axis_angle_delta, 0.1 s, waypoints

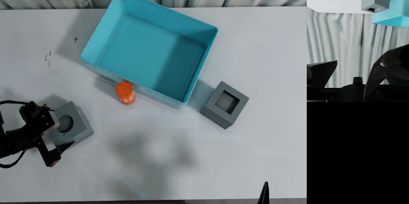R 243 -257 261, 100 -3 -9, 3 100 -5, 97. L 380 255 55, 38 -60 -71, 85 53 1, 96. Camera 268 2 763, 26 1 -96, 2 -100 0

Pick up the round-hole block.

left rotation: 0.61 0.77 -0.20 0.6; gripper: 7.6
